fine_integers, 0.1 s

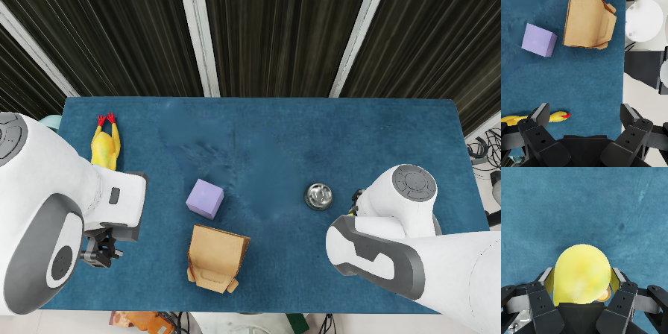R 413 -238 55, 1 0 -100, -100 -3 -1, 65. L 335 246 310, 0 1 -100, -100 2 0, 85. Camera 215 13 890, 38 2 -92, 4 -100 0
41327,-23828,5460,-22526,21796,-86,6493,33522,24609,30970,-21990,22351,23,8493

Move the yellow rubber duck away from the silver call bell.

41147,-23935,5811,-22569,21838,4,2512,33520,24609,30969,-21991,22351,24,8493
